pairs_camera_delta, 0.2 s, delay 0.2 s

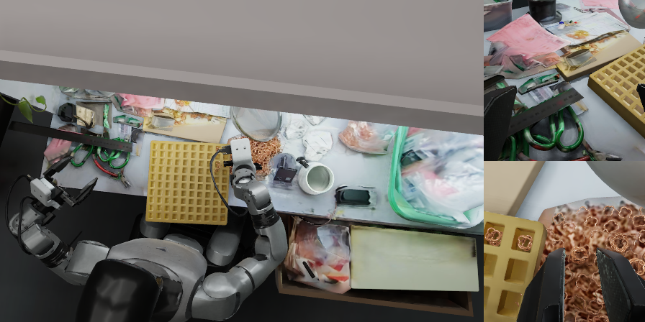R -4 -27 965, -9 -54 83, 99 -15 1, 21. L -405 23 839, 62 -72 32, 77 63 -8, 82. Camera 1011, 0 -7 -100

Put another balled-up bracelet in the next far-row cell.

R: position x=+0 y=+0 z=+9 rotation rx=+0.0 ry=+0.1 rz=+0.0 grip=-18 | L: position x=+0 y=+0 z=+0
